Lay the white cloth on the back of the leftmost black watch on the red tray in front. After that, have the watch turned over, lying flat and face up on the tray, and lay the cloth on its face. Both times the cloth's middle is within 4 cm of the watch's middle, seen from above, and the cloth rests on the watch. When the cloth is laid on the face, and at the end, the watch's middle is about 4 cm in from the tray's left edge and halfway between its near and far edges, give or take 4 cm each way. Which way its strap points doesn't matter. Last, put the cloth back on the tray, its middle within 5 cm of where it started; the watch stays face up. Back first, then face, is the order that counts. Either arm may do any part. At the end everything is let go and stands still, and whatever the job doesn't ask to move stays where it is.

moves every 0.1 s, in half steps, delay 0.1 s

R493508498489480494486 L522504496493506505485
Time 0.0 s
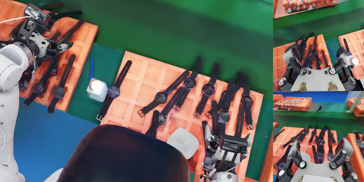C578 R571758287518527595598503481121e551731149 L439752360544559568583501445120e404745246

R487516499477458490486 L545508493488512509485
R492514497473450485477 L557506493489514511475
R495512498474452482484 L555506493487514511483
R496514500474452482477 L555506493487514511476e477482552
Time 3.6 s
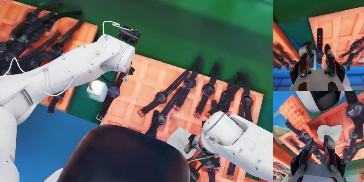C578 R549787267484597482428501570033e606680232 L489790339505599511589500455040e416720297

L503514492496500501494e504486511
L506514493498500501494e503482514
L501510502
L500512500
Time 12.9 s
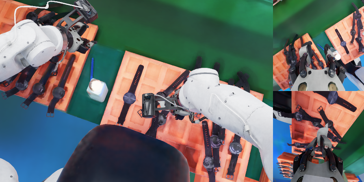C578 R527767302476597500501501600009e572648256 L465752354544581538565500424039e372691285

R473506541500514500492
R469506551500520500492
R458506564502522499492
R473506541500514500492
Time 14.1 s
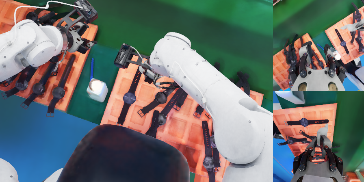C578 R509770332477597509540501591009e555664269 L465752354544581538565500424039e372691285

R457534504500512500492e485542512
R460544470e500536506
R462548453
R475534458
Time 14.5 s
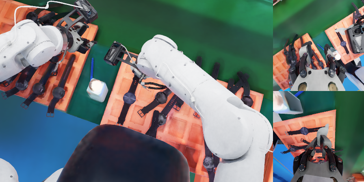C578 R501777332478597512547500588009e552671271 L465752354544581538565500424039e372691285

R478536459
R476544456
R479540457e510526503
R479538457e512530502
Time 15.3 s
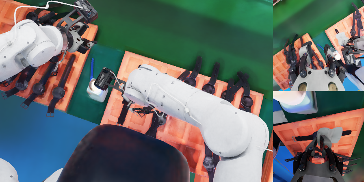C578 R493790317478597512548500588009e553678271 L465752354544581538565500424039e372691285

R482518464e508520499
R490508480498498501524e513518499
R494500490499500503524
R499490498500500500518
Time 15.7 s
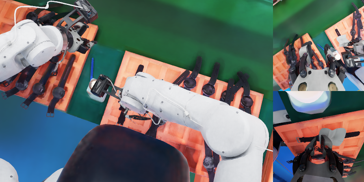C578 R491792312477597511547501588021e554679271 L465752354544581538565500424039e372691285

R499482498
R501482502
R501486502
R501486502
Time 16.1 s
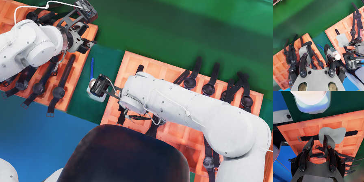C578 R490790312477597511547501588031e554678271 L465752354544581538565500424039e372691285

R501484502
R501484502
R500484500e512498497
R500486500e512502497
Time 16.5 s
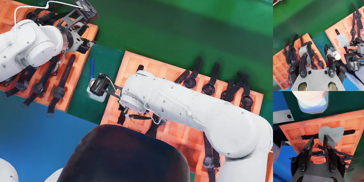C578 R491787312478597511547501588031e555676271 L465752354544581538565500424039e372691285

R498494501
hold
hold
hold
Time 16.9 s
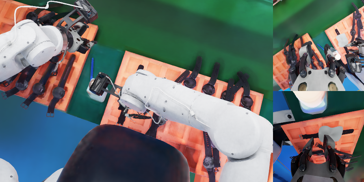C578 R491786312477597511547501588031e557677270 L465752354544581538565500424039e372691285

hold
R502514499
R504524500
R504524499
R502520499499502498500
R502518499
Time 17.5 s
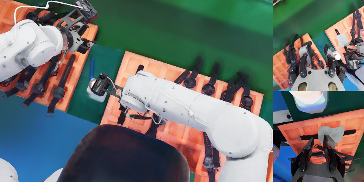C578 R491789312478597511547501588031e556679271 L465752354544581538565500424039e372691285

R504518499
R504516500
R502512499
R499512498
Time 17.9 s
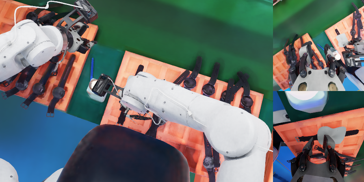C578 R492792312478597511548500588031e556681271 L465752354544581538565500424039e372691285

R499514498
R500510500500500500469e504514499
R500504500500500500469e506512500
R497504493496500501482
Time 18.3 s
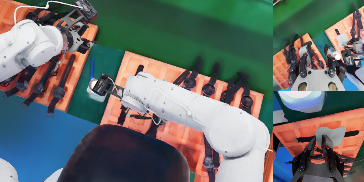C578 R492793313479597512548499588014e556682271 L465752354544581538565500424039e372691285

R500504494498500501491
R500504494498500501491
R500504494498500501491
R500504494
R500504494
R500504494
R500504494
R500504494
R500502494
R500502494
R500504494
R497492493486500508491
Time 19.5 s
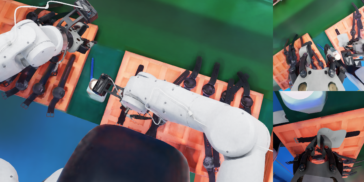C578 R492793313478597512548500588009e556683271 L465752354544581538565500424039e372691285

R496482489470500516491
R499468496468502517491
R502458506474504515491
R509444501490506508491
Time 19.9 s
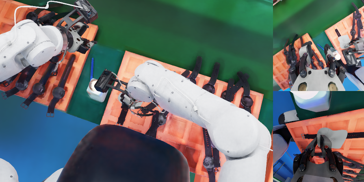C578 R491789310469595492546523586009e559684270 L465752354544581538565500424039e372691285

R517434500506508500491
R517428495509506496491e549454483
R527430498518506491491e550450478
R537432501527508487491
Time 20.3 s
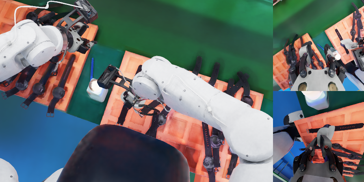C578 R495778308469595495551520584009e565678268 L465752354544581538565500424039e372691285

R527448502522504491492
R539462495517504493492
R558470490516508492492
R553474492512506493492
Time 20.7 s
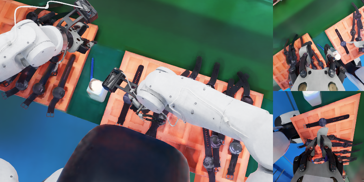C578 R502769307476597510556505583009e573669263 L465752354544581538565500424039e372691285

R551486488506504498492
R562496482502506499492e555502465
R574502480502508499492e563508458
R568504477501508502492
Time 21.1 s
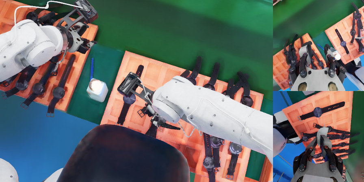C578 R514767304479597515559501581009e583666257 L465752354544581538565500424039e372691285

R568506476501508502492
R571504478502508499492
R548502485
R549502487501504502492e537510462
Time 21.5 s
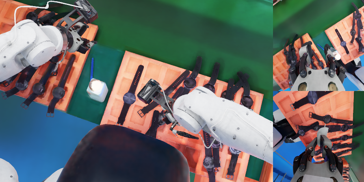C578 R527769299479597516563501578009e593666248 L465752354544581538565500424039e372691285

R560502483501506502492e546514448
R570506477500510500492
R545504482
R548504485503506501492
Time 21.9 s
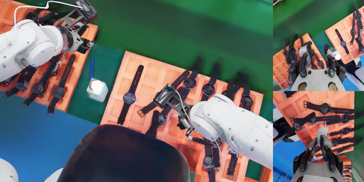C578 R538770295479596516566501575009e601668239 L465752354544581538565500424039e372691285

R559506481503506501492
R570508475500508500492
R542514475502506499492 L528504489
R516524474e518524469 L557510480
